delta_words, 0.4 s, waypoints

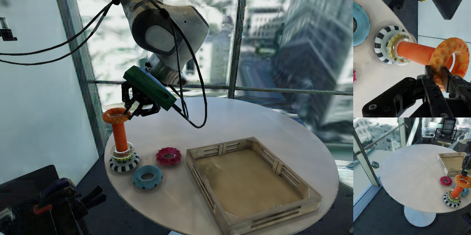R -153 286 554, -61 79 12, -77 -62 16, 18. Camera 495, -1 48 88, 100 1 0

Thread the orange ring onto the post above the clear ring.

R down 54 tipaway 0 close 14
